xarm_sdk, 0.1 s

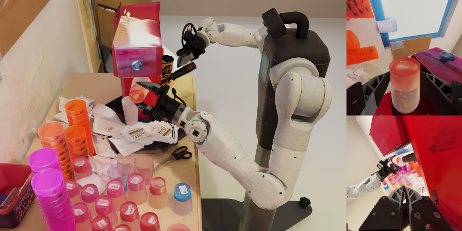R 347 -247 298, 51 82 -24, 74 -57 -36, 0. L 489 -1 328, 88 -35 33, -38 -7 92, 61. Camera 325 980 965, 3 -80 -60, -100 -4 0
right.set_servo_cartesian([346.9, -246.7, 298.3, -123.9, -64.4, -0.6])
right.set_gripper_position(0)
left.set_servo_cartesian([488.9, -1.5, 327.6, 70.2, -10.9, 72.3])
left.set_gripper_position(647)

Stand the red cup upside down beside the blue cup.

right.set_servo_cartesian([346.9, -246.8, 298.3, -124.1, -64.5, -0.4])
left.set_servo_cartesian([486.9, 5.9, 328.4, 69.8, -11.5, 73.4])
left.set_gripper_position(535)
